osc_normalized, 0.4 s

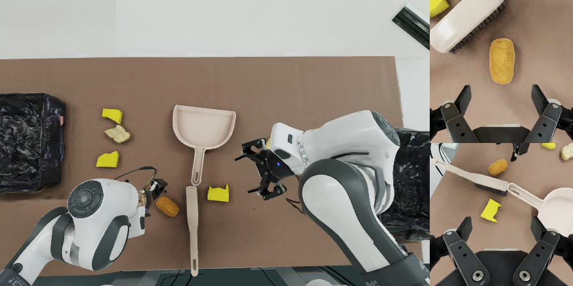R 471 -78 230, -22 58 -78, 94 34 0, 88. L 390 187 77, -12 -17 -98, -81 58 0, 87. Camera 465 15 866, 15 -3 -99, -2 -100 3

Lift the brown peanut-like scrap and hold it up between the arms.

[0.006, 0.000, -0.003, 0.000, 0.000, 0.000, -1.00, -0.036, -0.048, -0.283, 0.001, 0.001, -0.010, -0.99]
